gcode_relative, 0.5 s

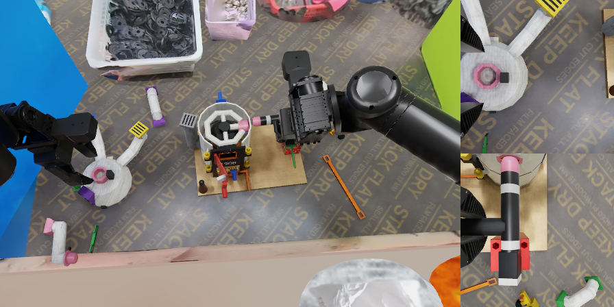R 523 -137 161, 26 1 -96, 12 -99 2, 21. L 463 335 109, 0 -26 -97, -100 -3 1, 61. Camera 146 3 873, 42 0 -91, 0 -100 0

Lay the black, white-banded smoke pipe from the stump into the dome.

T1 G91 G1 X0.3 Y0.1 Z4.9 A-0.2 B2.9 C-0.2 S0.0
T2 G91 G1 X0.0 Y0.0 Z0.0 A0.0 B0.0 C0.0 S61.6
